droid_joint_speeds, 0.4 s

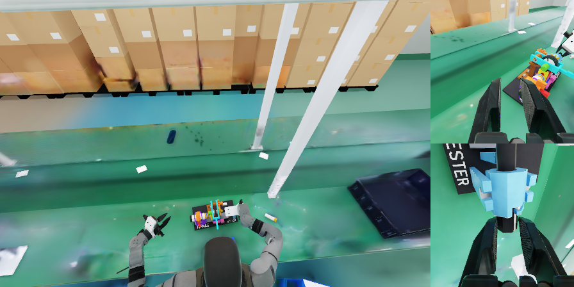R joints -59 -44 56 -5 -28 53 67, 342 -134 86, 39 -2 -92, 92 9 38, 21. L joints 12 67 31 -4 -58 16 -55, 280 252 234, 73 -64 -23, -66 -75 0, 20. Camera -47 25 1129, 66 -4 -75, -7 -100 -1

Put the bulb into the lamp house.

[-0.46, 0.26, 0.15, 0.97, 0.27, -0.54, 0.44, 1.00, 0.00, 0.00, 0.00, 0.00, 0.00, 0.00, 0.00, 0.77]
